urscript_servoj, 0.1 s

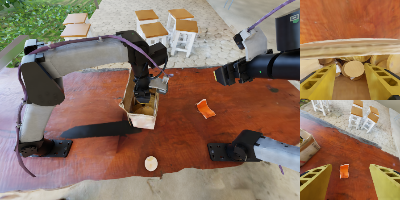R joints 37 48 64 -59 21 0, 219 -309 276, 76 12 -64, 36 -90 26, 80. L joints -61 134 130 -79 6 35, 220 -27 105, -3 -15 -99, -99 12 2, 59. Camera -84 -42 515, 56 0 -83, 2 -100 1
servoj([0.6516, 0.8431, 1.1109, -1.0278, 0.3744, -0.0064]) # right
rq_move(35) # right
servoj([-1.0589, 2.3450, 2.2687, -1.3777, 0.1008, 0.6193]) # left
rq_move(94) # left

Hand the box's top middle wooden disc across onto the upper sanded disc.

rq_move(36) # right
servoj([-1.0620, 2.3413, 2.2472, -1.3465, 0.1029, 0.6184]) # left
rq_move(92) # left
